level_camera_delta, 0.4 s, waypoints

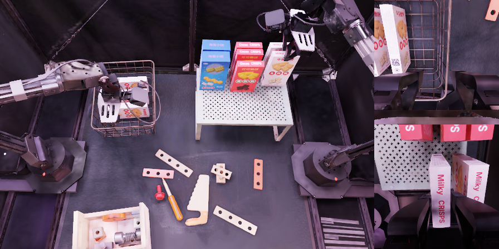R 305 650 562, -16 99 -2, 0 2 100, 20. L -233 788 418, -1 100 -1, 8 -1 -100, 39. Camera 957, 1 90 44, 100 -1 0

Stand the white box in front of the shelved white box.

R503500506501500500480 L500500500500500500501
